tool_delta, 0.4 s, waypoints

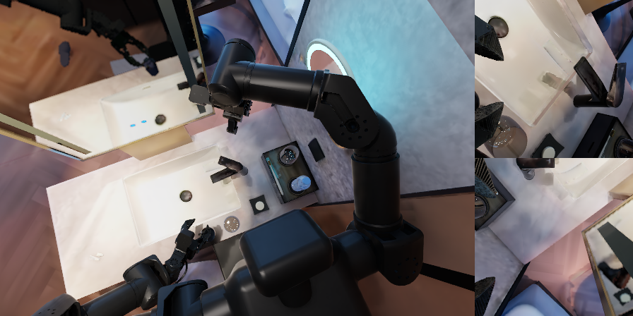R 9 777 352, 10 95 30, 27 -31 91, 95. L -156 1039 -39, 26 76 59, 92 0 -40, 56. Camera 1207, 0 97 23, 100 0 0

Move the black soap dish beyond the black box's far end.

R556328516496526441500 L500500500500500500499
